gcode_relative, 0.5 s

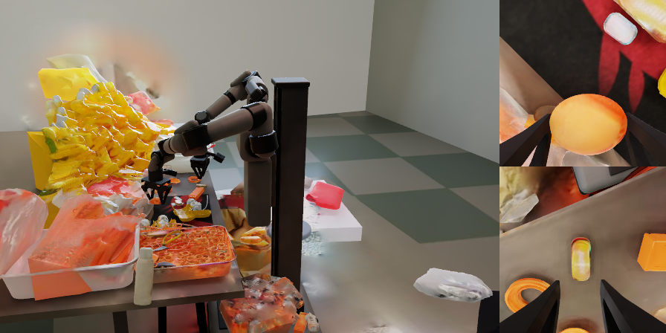R 249 -251 52, 0 0 -100, 31 95 0, 33. L 429 -20 44, 1 0 -100, -79 61 -1, 59. Base. Camera 278 1784 833, -11 -93 -34, -99 12 0

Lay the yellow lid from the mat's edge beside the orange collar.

T1 G91 G1 X0.0 Y0.0 Z0.0 A0.0 B0.0 C0.0 S34.8
T2 G91 G1 X-1.6 Y-0.7 Z-12.0 A0.0 B0.1 C-0.1 S54.2
